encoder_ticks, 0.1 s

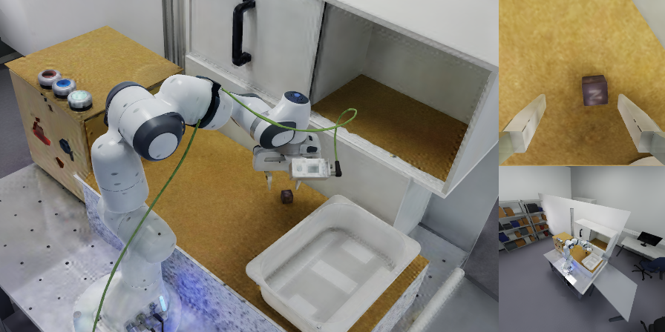R joints -3 -8 -11 -134 -1 126 -16, 468 -118 62, 0 2 -100, 75 -66 -1, 80. Camera -566 -824 1199, 59 48 -65, 67 -74 6
2012,1960,1922,522,2036,3482,1863,80

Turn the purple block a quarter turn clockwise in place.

2008,1978,1918,545,2024,3476,1845,80
